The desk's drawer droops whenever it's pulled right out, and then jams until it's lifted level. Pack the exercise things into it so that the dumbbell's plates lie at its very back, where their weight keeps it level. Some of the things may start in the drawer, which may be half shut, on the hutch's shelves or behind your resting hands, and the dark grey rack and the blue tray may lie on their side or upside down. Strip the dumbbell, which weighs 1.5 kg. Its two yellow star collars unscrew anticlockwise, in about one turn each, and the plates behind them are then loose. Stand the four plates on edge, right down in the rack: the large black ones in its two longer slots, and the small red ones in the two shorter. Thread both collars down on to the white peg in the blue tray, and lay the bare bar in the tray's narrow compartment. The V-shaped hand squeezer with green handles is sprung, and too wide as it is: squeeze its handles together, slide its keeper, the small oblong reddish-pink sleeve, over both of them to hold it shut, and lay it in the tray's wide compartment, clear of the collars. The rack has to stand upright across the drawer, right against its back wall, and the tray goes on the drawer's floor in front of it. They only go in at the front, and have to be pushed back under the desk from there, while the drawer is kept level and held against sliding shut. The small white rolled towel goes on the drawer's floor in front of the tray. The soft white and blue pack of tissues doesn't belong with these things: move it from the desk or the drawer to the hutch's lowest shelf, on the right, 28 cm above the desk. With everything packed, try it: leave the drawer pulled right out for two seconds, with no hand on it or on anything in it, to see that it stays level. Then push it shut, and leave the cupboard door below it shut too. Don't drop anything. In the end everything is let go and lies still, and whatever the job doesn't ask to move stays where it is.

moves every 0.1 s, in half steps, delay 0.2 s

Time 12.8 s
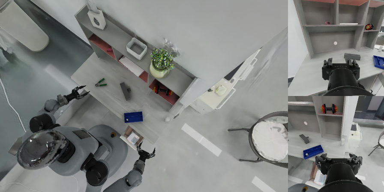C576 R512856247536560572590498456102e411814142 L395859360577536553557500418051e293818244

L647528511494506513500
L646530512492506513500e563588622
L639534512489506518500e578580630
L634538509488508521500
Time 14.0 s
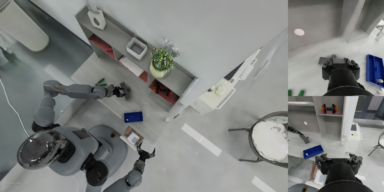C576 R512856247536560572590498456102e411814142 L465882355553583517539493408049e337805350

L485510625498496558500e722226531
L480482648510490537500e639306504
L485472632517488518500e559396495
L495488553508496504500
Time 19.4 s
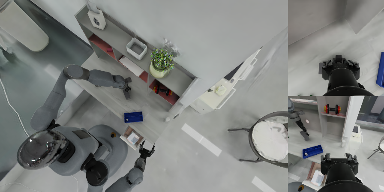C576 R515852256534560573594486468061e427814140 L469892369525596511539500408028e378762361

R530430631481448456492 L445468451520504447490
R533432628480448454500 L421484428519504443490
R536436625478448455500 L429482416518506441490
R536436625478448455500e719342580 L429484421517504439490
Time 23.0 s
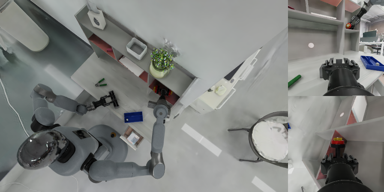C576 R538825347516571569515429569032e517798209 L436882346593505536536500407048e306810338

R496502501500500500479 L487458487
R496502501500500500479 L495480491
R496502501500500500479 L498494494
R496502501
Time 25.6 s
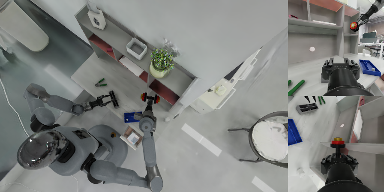C576 R510825332513562577515422560022e513801188 L433873344593505536536500407048e300804337

R398556541534492499490
R396554544534492501490
R398554543534494501490e433586502
R406554540534494501490e426588506
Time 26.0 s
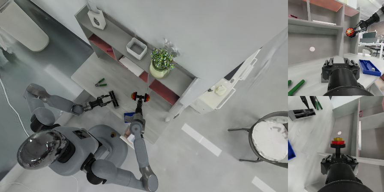C576 R490840340509543590513410542022e503814185 L433873344593505536536500407048e300804337

R408552540534494501490
R431536532528496501490
R448522528522498501490
R481492519514500497490
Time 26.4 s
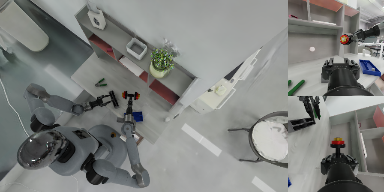C576 R471855346505526596513404525022e491828185 L433873344593505536536500407048e300804337

R498472513510500499490
R508462512509500497490
R508460512509500497490
R506460511509500497490
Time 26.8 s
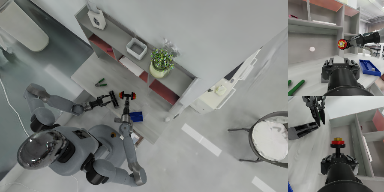C576 R467859347505524597513404523022e488832187 L433873344593505536536500407048e300804337

R506460511509500497490
R506460511509500497490
R506460511509500497490
R506460511509500497490 L500496500513508502500
R506466511508500499490 L503494501528516503500
R503474508 L504490507554528503500
R501486504 L507484508573538505500
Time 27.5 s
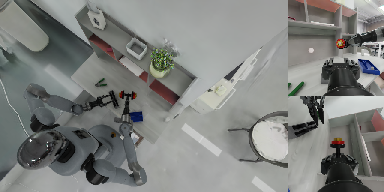C576 R468856348505521598512403520022e488832187 L433873342595503531530509405048e300803338

R499492503 L504486518585536507500e492486503
R499492503 L504484518589536508500e490484501
R499492503 L503486516589530508500
R499492503 L506484517593524507500
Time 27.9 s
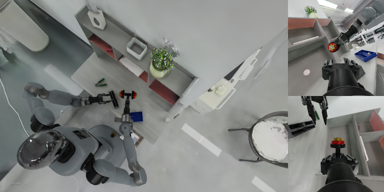C576 R469855348505520598512403520022e488832187 L435869341600498500502563422048e299800339

R499492503 L509478514594518504500
R499492503 L510474511594516504500
R499492503 L510472505596514501500
R501494502 L512470504595512500500
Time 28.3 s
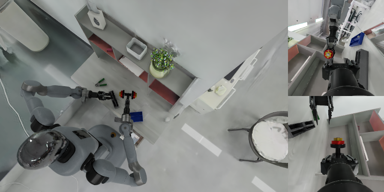C576 R468855348505520598512403519022e488832187 L435867344599509486489598483048e297795340

L511474502594508498500
L511472502595508493500e487490492
L511474501594508491500e488496489
L508476504594506489500
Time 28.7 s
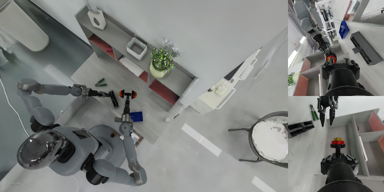C576 R468854348505520598512403519022e488832187 L437862345598518490492578562048e295790340

L507476502594508489500
L507478502594510489500
L510478503589512489500
L508478506585512488500
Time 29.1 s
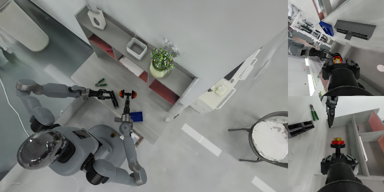C576 R468854348505520598512403519022e488832187 L438858345599516494501527596048e294789340

L506484506564510491500e496518487
L507490508544506493500e493520485
L503496509522500497500
L502498506
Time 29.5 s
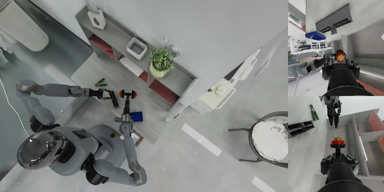C576 R468854348505520598512403519022e488832187 L439855345599513493510477597048e293791339

hold
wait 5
L516496505504500499500
L532492508508500499500
L543488509510500499500
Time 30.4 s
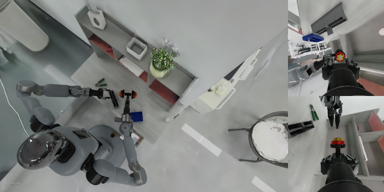C576 R468854348505519598512403519022e488832187 L440855345599512494509474596048e294793338

L545490508509500497500
L540496505
L534502506
L518500502501500502460
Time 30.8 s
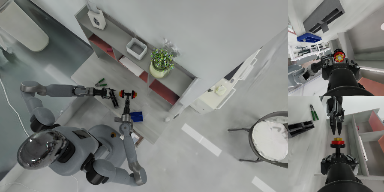C576 R468854348505519598512403519022e488832187 L450853346599511495509469595048e297798339

L504500501500502500460e500510494
L500498500500502500464e496508493
L499500498500500500465
L499500498500500500465
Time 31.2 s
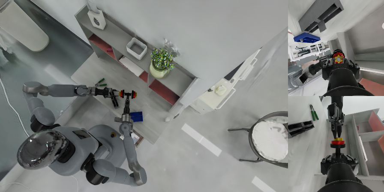C576 R468854348505519598512403519022e488832187 L451853347599511494509469595036e299800339

L499500498500500500465
L499500498482498502490
L499500498463496502490
L499500498434494503490
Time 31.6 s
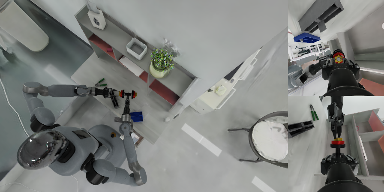C576 R468854348505519598512402519022e488832187 L451853347599512495508474596036e298801338

L497500499411492505490
L497500499399490507490
L496500501393488509490e489508485
L494500502391488507490e487510481
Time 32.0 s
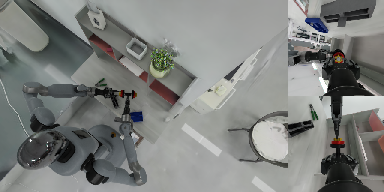C576 R469854348505519598512402519022e488832187 L451853346599511493502536593036e298801337

L495500504391488507490
L496502506391488507490
L496502508391486509490
L496504508391486509490
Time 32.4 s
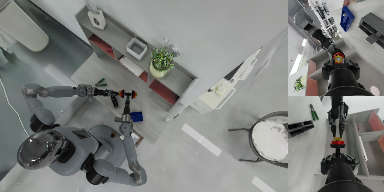C576 R469854348505520598512403519022e488832187 L451853346599510492493594534036e296802335

L496506506393488509490e493510485
L494508506393488509490e493512485
L494508506391488509490
L493510504391488509490
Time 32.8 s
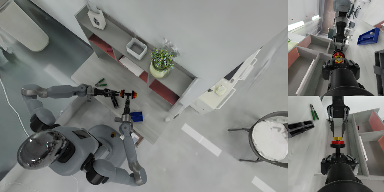C576 R469854348505520598512403519022e488832187 L451852346599509492488587452036e296803334

L493510504389488510490
L492512503387488511490
L494514502386488511490e496510489
L494514500381490511490e497518484
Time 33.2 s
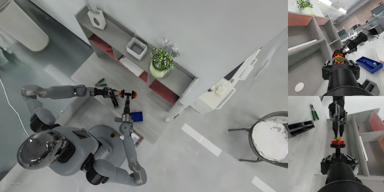C576 R469854348505520598512403519022e488832187 L450852347599508493492525404036e295804333

L493514498383488510490
L492514496387490511490
L494512494389490510490
L493512492389490510490
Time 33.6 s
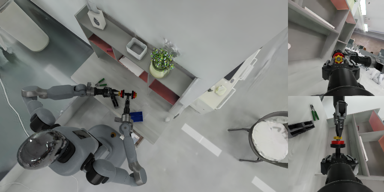C576 R468854348505520598512403519022e488832187 L450852348599509495502434425036e295806330

L494510489389490508490e495526472
L494510489391492507490e494528470
L492508490391492507490
L492506490411494507490
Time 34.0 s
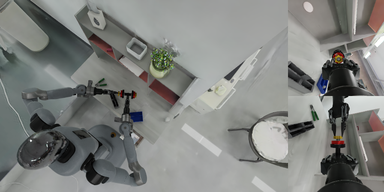C576 R468854348505520598512403519022e488832187 L449852348599509496509401490036e294809328

L494506489432494506490
L484504491465498503490
L472500493492502501490
L481500500
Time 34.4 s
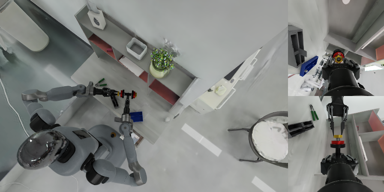C576 R469854348505519598512402519022e488832187 L447853347599511495512409539036e293809326

L496498499
hold
hold
hold
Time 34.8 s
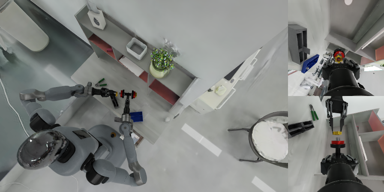C576 R468854348505519598512402519022e488832187 L445853347599510495512409540036e291806326

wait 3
L483500499501502502490
L465500497501502504490
L485518474513512521490
L514534447525524538490
L538538424536536551490
L549548407542544562490
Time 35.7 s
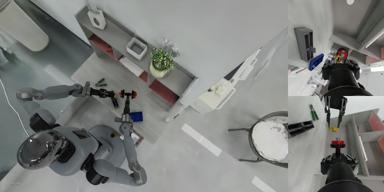C576 R469854348505519598512403519022e488832187 L442858342595527487530409529036e292803330

R516500486 L556542399542546562490
R533500472 L558544398545548563490
R570500445 L558550398548550566490e720600546
R589496427 L560552397548552568490e769574540
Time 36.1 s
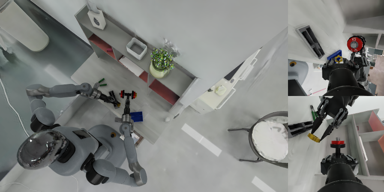C576 R473854345504520598513403519022e490827181 L451872321560577477575436483036e320814338

R605498416 L559554400547550569490e794532525
R610498414 L556552409545546565490e802428543
R606500415e514426428 L538544443536532549490
R607504417e509430438 L520538485531520536490
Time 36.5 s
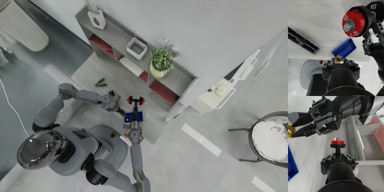C576 R489853331504519598513403518022e494817170 L462881299517598487581479446036e360819344

R586508435 L510524499515508518490
R564506453 L506508511506502504490e534450512
R531502475 L499504511e511462515
R517502488 L501500510
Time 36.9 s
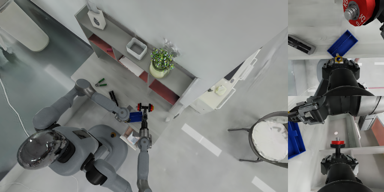C576 R505854318504519598512402518022e497806161 L464886296501600499577498437036e388805347

R509500495
R507500496
R509500495
R508500497
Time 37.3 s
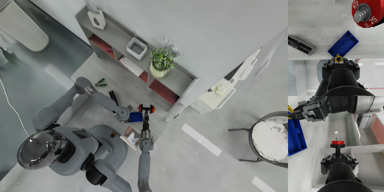C576 R506854317504519598512403519022e497804160 L464886297501600500577499436036e389801348

R506500498
R506500498
R506500498 L502514506
R506500498 L504530507501498502490
R506500498 L500534506
R506500498 L500532500e508494499
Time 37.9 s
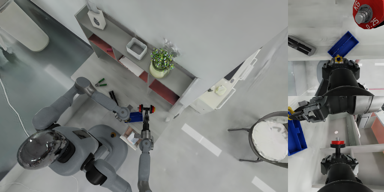C576 R507854317504519598512403519022e497804160 L465889299501600500578500437036e389801348

R504500499 L499528498e508492499
L498524501
L499524498
L499528496
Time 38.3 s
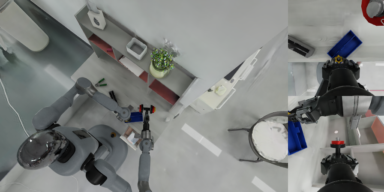C576 R507854317505519598512403519022e497804160 L465894299501600500578500437036e390801347

L499526496
L497524497
L496516495
L496508495
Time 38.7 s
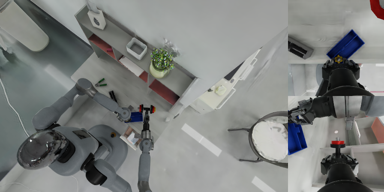C576 R507854317505519598512403519022e497804160 L465898299501600500578500438036e390803347

L499504496
L499504496
L498504494
L498504494
L499504496
L499504496
L498504494500500500514
L498504494500500500506
L496504495
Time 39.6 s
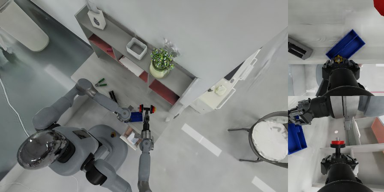C576 R507854317505519598512403519022e497804160 L465899299501600500578500438037e390803346

L499502496
L499502496
L499502496
L499502496
L499502496
L499476496
L499452498
L506432504504508486539
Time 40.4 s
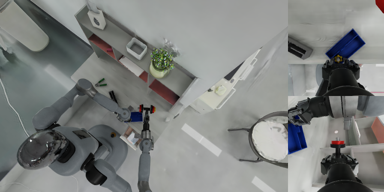C576 R507854317505519598512403519022e497804160 L464899298500600500578500438042e388802347

L504426507508516474539
L499436503514534455527
L499446503521550438509
L482460496526564451500e405460545
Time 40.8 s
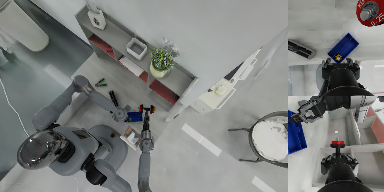C576 R507854317505519598512403519022e497804160 L467885302521598507569490428079e381797353

L480462490528572465500e429454534
L489464499535576480500
L485474505542578492500
L496472506546580499500
